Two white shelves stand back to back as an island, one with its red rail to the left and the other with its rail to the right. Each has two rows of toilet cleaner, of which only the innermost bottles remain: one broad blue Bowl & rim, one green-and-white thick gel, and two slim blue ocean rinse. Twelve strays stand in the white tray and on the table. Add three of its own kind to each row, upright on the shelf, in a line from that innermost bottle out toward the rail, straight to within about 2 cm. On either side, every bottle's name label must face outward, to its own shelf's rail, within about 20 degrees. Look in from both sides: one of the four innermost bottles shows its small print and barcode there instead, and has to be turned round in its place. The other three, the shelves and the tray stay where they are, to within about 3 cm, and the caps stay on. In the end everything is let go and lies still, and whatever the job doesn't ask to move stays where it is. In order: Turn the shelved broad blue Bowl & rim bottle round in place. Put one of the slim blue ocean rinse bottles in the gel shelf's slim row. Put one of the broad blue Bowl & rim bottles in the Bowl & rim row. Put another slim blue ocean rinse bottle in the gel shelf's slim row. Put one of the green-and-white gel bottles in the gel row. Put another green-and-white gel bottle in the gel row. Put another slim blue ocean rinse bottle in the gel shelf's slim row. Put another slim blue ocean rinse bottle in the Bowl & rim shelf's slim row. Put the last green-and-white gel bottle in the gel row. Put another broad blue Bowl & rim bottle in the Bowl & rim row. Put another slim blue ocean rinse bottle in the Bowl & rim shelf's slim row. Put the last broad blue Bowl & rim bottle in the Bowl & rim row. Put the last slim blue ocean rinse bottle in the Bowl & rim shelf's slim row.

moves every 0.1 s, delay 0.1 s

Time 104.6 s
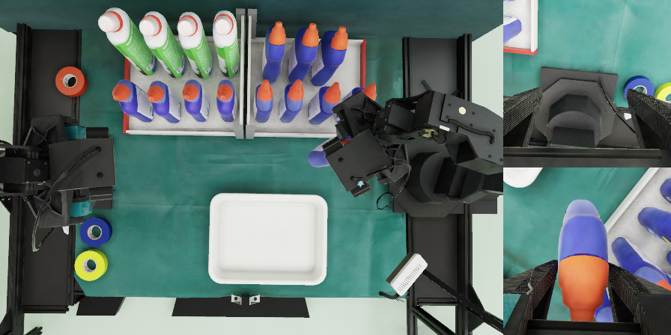C588 R552654265479597487440498580037 L436638250516599501510499400067

R565500534497475496490
R551498544496471496490
R536500557496468497490
R527499565497465498490
R511501575498466499490
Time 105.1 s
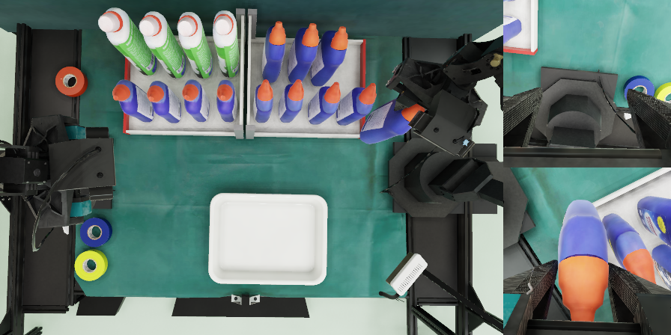C588 R575653285490597479409499540037 L436638250516599501510499400067

R499503580499468498490
R479510575500476499490
R466517568500483500490
R465521548499490500490
R470523531499493500490
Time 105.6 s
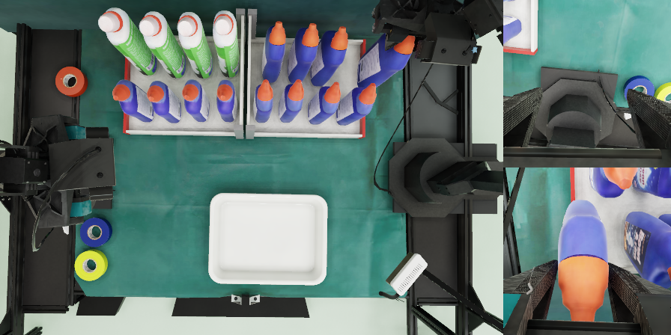C588 R569657313498598478400499508037 L436638250516599501510499400067

R481519514498496500490
R489514504498497500490
R495507501
R497504500
R499504499
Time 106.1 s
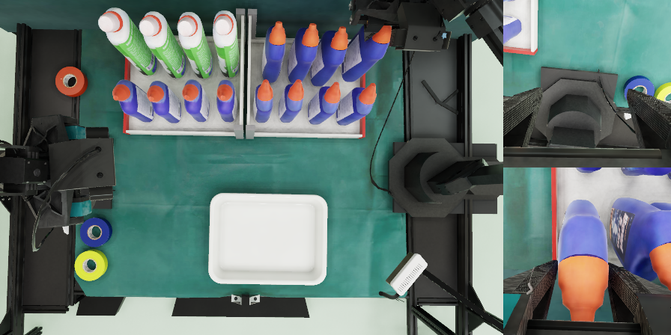C588 R563663318498598478400499504037 L436638250516599501510499400067

R499503499
R499503499
R499503499
R499503499
hold
hold
